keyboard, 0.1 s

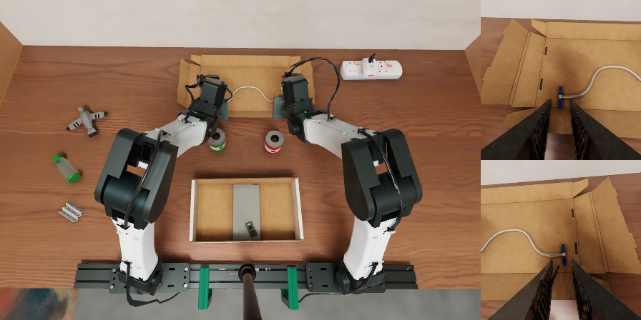R 154 741 453, -3 72 70, 100 2 3, 26. L -81 743 445, -2 72 70, 100 -1 3, 30. Camera 790, 1 95 32, 100 -1 0

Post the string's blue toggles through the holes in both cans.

R> f1 x1 L> x1
